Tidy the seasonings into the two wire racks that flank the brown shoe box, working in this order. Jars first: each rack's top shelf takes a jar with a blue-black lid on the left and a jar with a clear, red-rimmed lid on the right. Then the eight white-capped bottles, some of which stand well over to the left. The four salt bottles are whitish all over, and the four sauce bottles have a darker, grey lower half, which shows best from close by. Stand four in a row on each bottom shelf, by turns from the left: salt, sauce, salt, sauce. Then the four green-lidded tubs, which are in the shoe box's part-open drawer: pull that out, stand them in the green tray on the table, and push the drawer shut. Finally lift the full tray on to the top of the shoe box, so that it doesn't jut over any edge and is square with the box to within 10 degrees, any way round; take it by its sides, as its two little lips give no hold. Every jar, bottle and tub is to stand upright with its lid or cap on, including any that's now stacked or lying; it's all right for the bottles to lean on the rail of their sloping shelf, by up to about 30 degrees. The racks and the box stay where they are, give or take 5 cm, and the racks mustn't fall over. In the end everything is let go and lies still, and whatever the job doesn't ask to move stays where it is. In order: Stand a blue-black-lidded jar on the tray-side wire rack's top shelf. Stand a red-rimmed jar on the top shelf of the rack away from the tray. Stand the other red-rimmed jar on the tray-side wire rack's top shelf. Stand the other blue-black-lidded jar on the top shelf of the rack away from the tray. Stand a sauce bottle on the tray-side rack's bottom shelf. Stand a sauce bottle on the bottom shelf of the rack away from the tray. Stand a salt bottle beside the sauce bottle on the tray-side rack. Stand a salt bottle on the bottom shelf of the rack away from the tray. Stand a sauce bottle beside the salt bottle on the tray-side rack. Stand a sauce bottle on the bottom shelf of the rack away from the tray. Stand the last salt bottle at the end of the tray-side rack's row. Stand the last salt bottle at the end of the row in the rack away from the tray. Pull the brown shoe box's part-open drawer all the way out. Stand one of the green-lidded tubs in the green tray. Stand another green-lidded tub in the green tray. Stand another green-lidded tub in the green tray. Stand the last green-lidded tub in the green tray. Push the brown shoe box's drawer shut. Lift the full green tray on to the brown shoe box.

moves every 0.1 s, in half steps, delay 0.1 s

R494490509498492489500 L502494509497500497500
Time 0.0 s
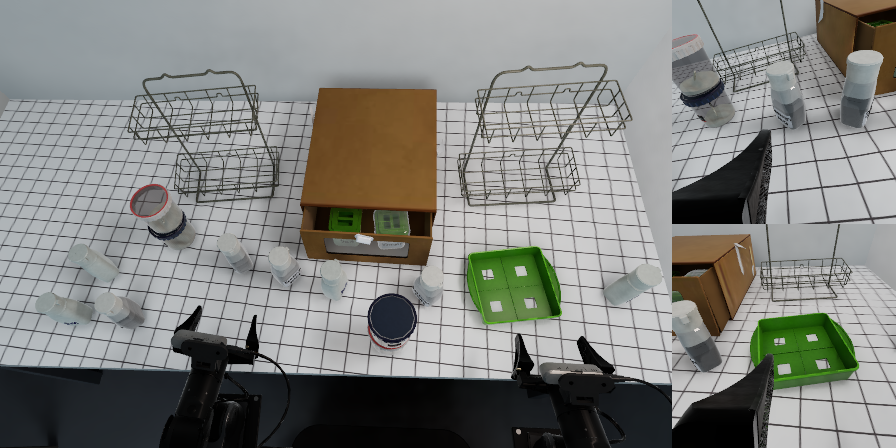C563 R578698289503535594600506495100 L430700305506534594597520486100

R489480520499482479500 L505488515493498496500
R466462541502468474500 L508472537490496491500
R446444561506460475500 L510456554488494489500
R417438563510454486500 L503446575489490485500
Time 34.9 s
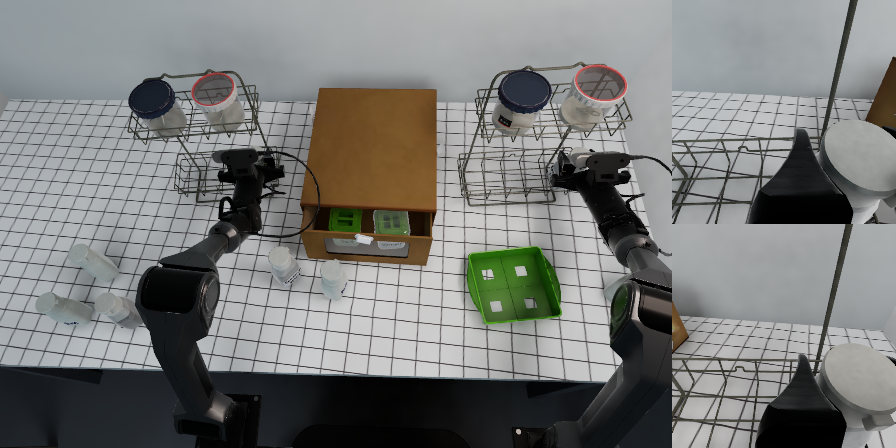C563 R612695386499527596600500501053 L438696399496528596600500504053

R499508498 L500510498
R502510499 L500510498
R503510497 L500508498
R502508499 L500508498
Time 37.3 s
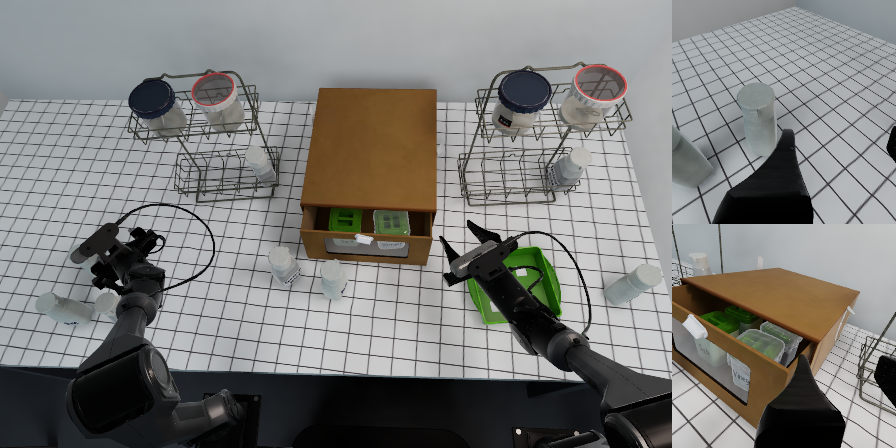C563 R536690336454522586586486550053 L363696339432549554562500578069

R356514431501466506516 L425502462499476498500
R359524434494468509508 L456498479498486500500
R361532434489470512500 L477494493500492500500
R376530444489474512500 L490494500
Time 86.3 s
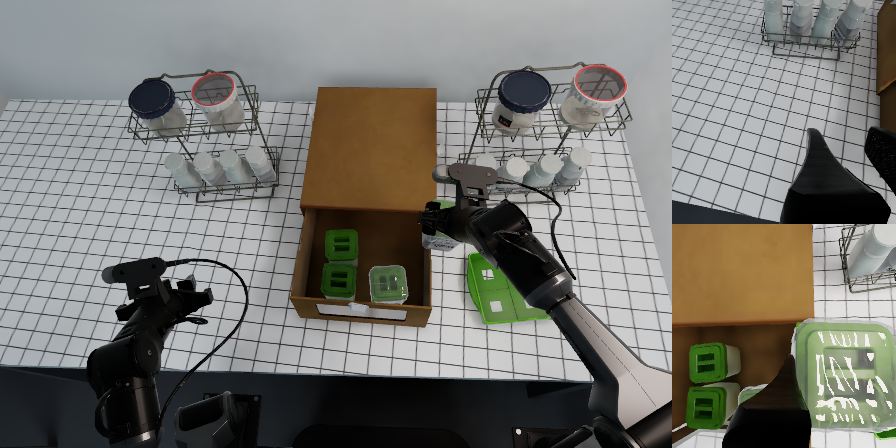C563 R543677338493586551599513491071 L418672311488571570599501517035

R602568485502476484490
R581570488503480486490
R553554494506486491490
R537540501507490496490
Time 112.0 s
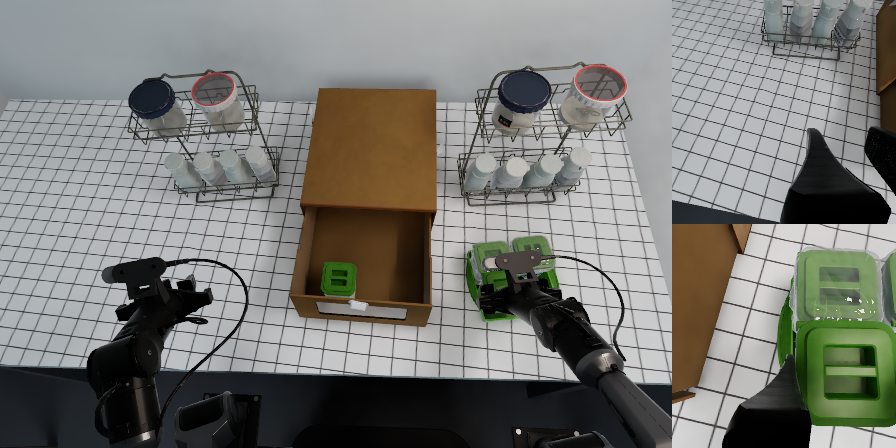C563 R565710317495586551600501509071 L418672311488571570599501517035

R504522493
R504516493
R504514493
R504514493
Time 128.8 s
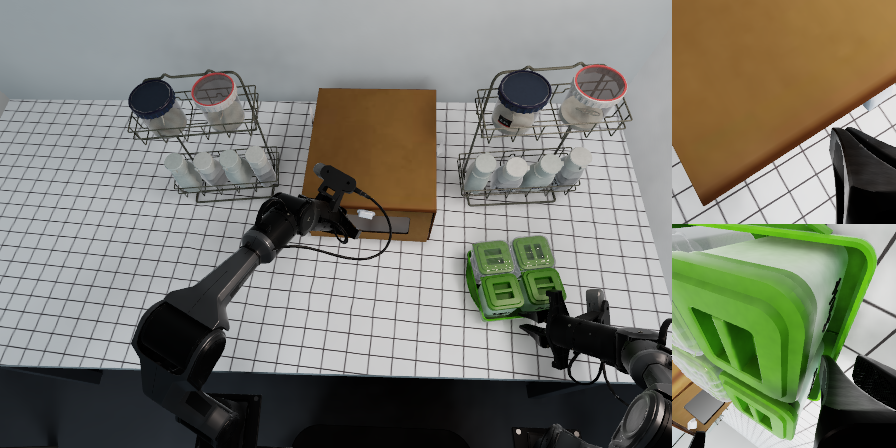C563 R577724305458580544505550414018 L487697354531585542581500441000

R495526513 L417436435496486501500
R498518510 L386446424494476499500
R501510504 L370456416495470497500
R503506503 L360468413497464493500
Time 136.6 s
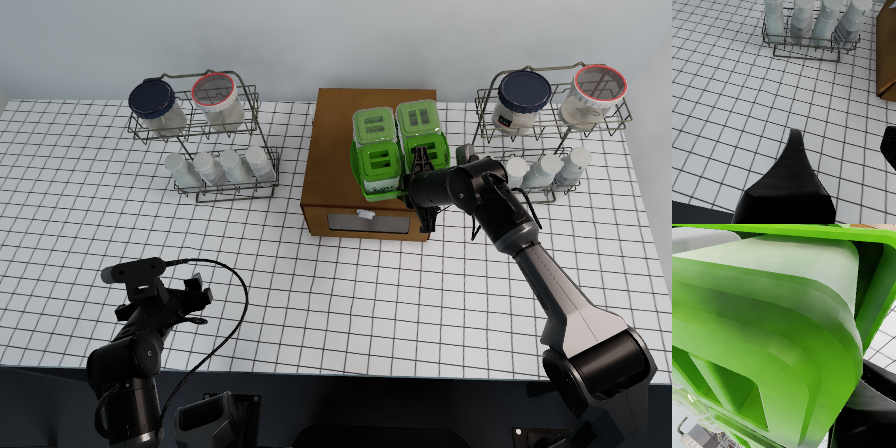C563 R515675356463581547504552414007 L418671311487570570599501517060

R466512584512516503493
R476522568510512502493
R483526556508510502493
R493528539506506499493
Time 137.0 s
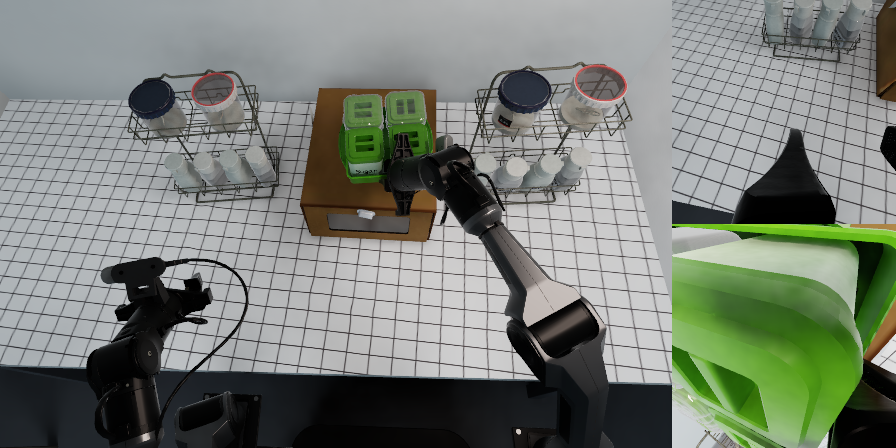C563 R509681367464579549497552414007 L418671311487570570599501517060

R499526531504504499493
R503518521505502497493
R504514517506502499493
R507510516506502499493
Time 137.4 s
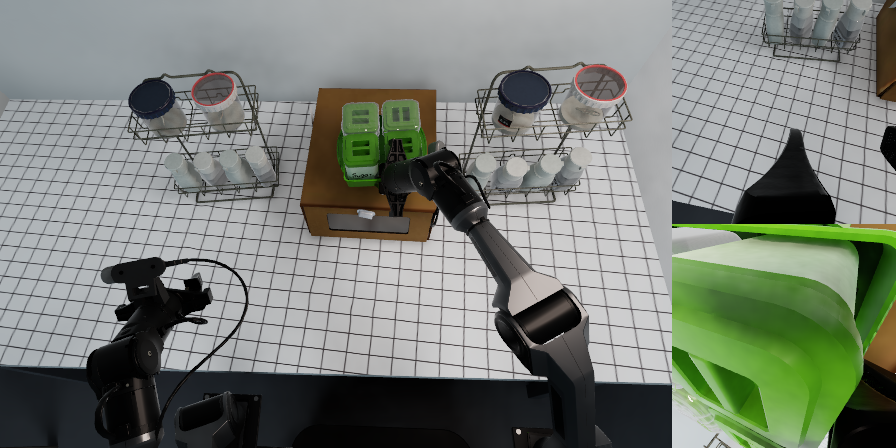C563 R508688369465581547496549413007 L418671311487570570599501517060

R507510514
R507512512504500499493
R509514512
R510506511
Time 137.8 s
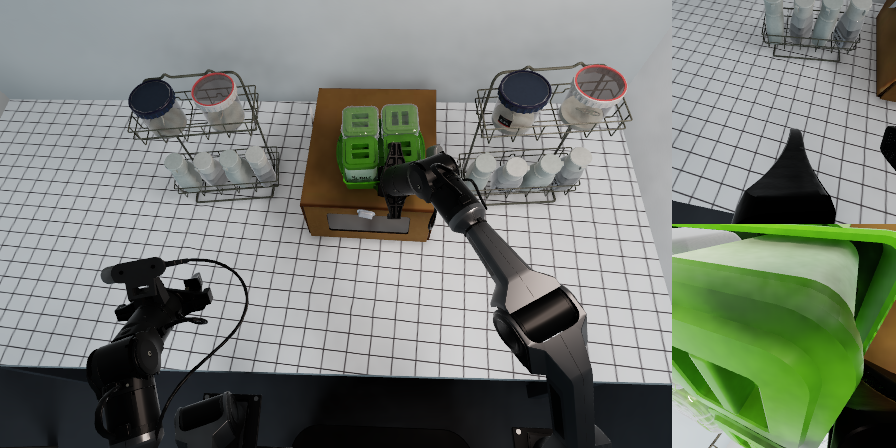C563 R507691369464581547495549413007 L418671311487570570599501517060

R512502511
R512502509
R514502510
R514502510
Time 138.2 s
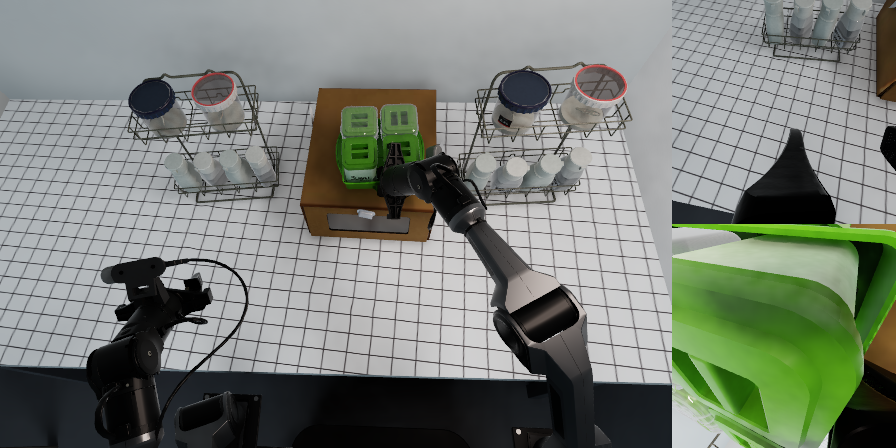C563 R507691369464580548495549413007 L418671311487570570599501517060

R512502509
R511502507
R511502507
R509502504
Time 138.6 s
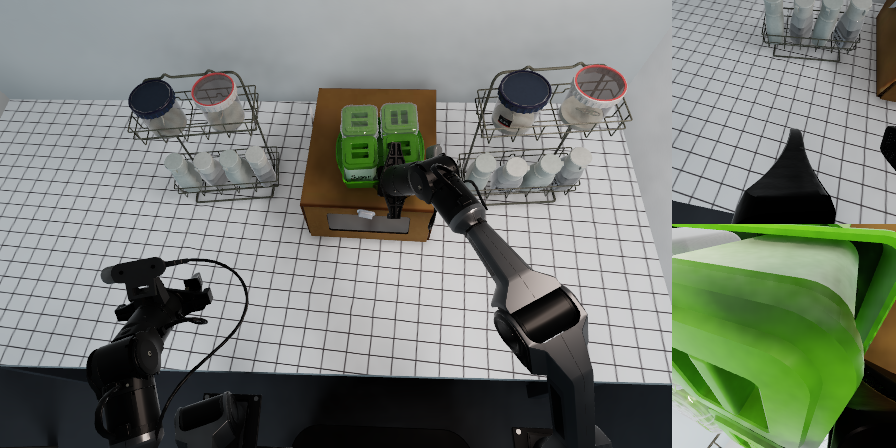C563 R507691370464580548496550414007 L418671311487570570599501517060

R509502504
R506502501
hold
hold
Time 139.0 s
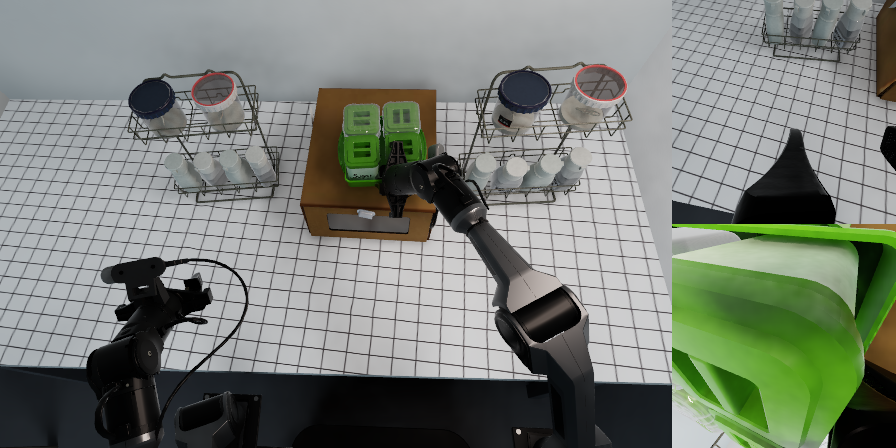C563 R508691371465580549496551414007 L418671311487570570599501517060

hold
hold
R500502498498500500514
R500502498498500500508
hold
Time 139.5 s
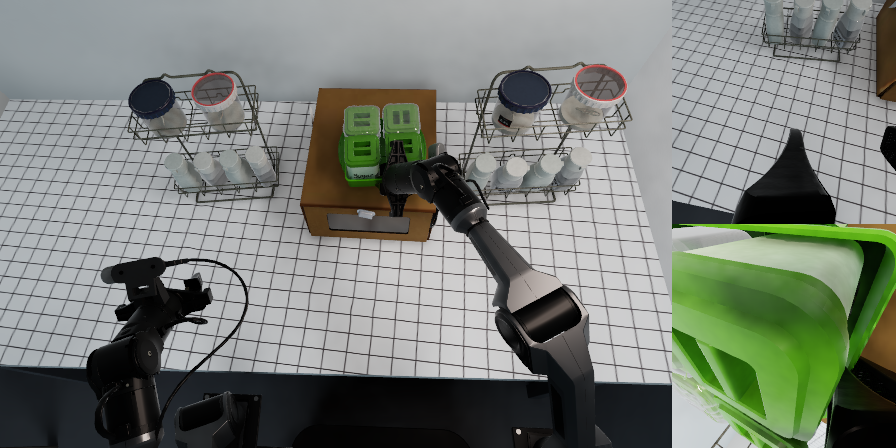C563 R508687372464577553495555417017 L418671311487570570599501517060

R498526489488500497500
R498530489488502497500
R498530489488502497500
R500528492490502498500
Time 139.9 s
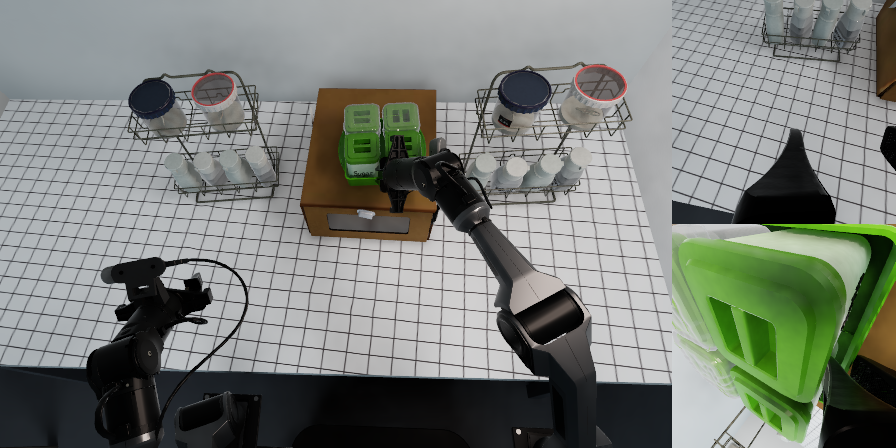C563 R508687372464577552495555416015 L418671311487570570599501517060

R500526492490500498500
R498524491492498498500
R507502481494498499500
R512480474
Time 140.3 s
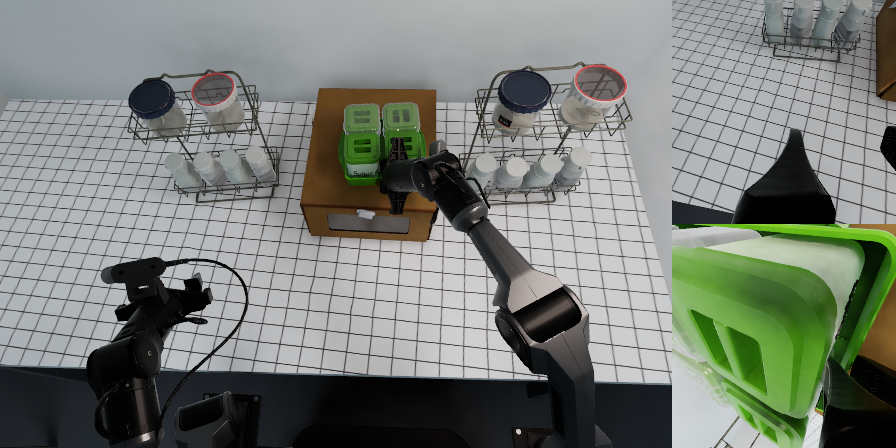C563 R509689372465579551495553415015 L418671311487570570599501517060

R519460463
R524442458
R529430457
R531426458
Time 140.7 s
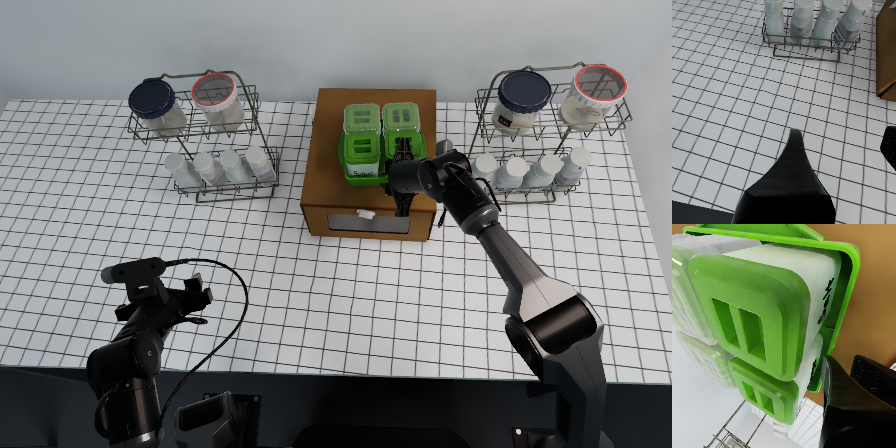C563 R512681366465579551495552415015 L418671311487570570599501517060

R525434463496500499540
R520442470498500500540
R510462482498500500530
R507478489500500500511
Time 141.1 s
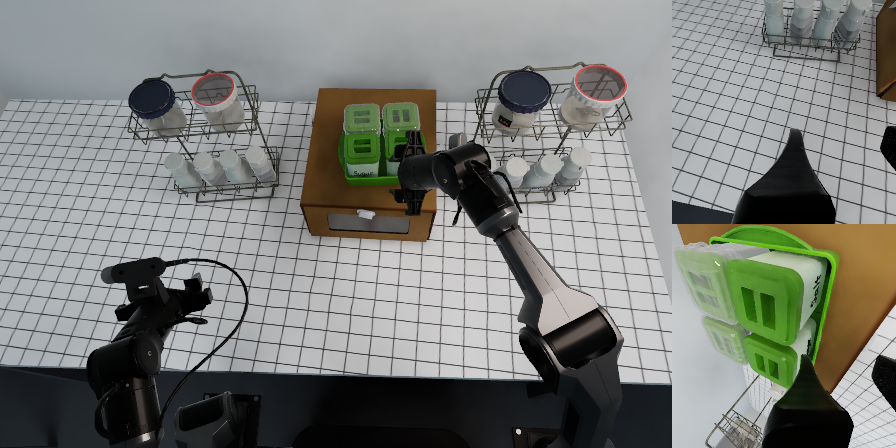C563 R515672361465580549496551414057 L418671311487570570599501517060

R505490495
R505494497
R505494497
R505494497
R504496499
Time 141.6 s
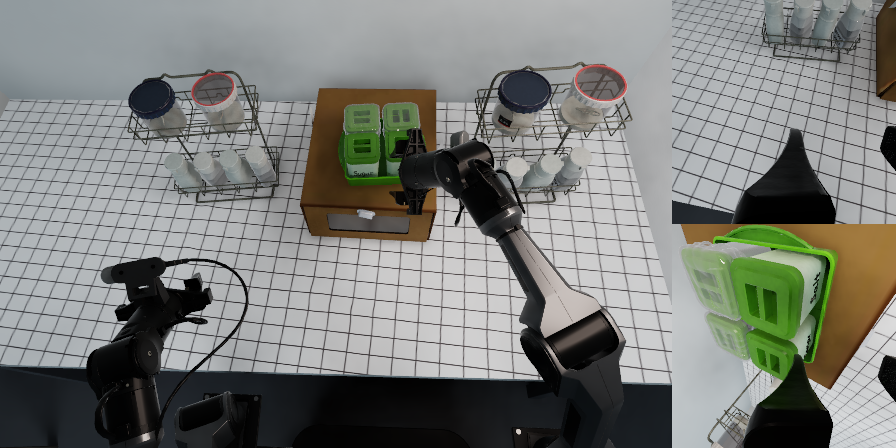C563 R515671361465579550496552414060 L418671311487570570599501517060

hold
hold
hold
hold
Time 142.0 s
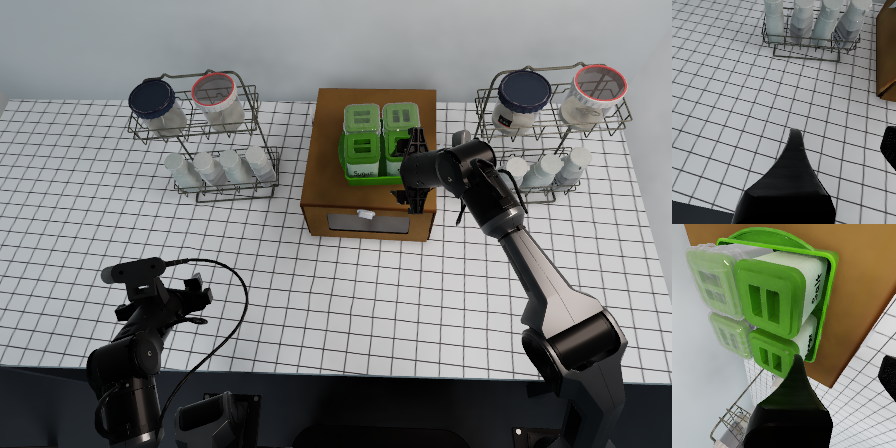C563 R515670361465579550496552415060 L418671311487570570599501517060

hold
hold
hold
hold
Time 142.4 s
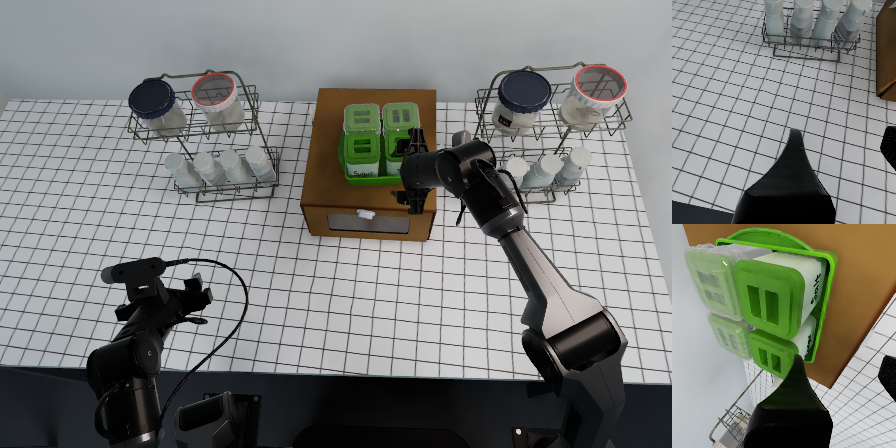C563 R515670361465580550496551414060 L418671311487570570599501517060

hold
hold
hold
hold
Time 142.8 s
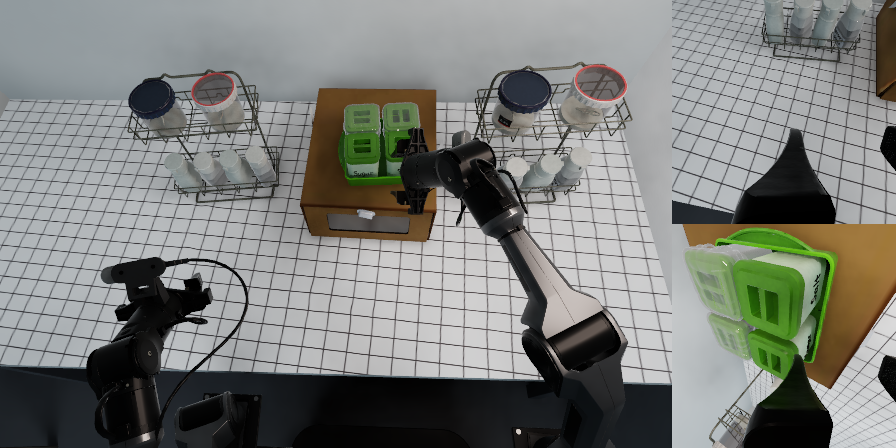C563 R515670361465580550496551414060 L418671311487570570599501517060

hold
hold
hold
hold
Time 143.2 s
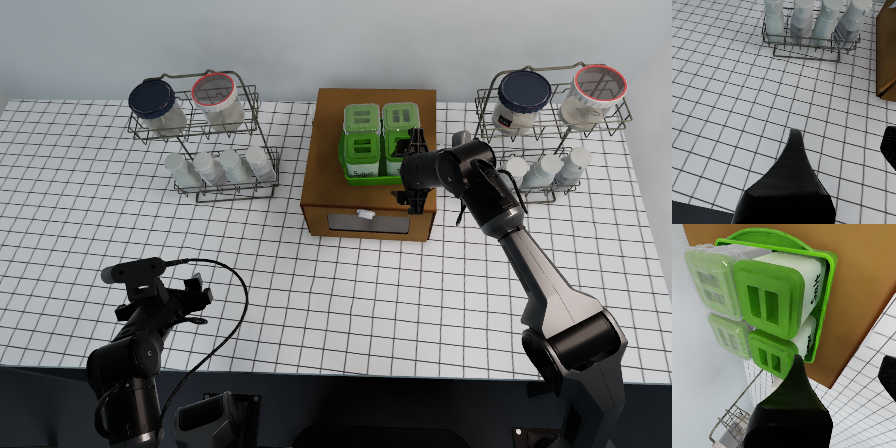C563 R515670361465580550496551414060 L418671311487570570599501517060

done
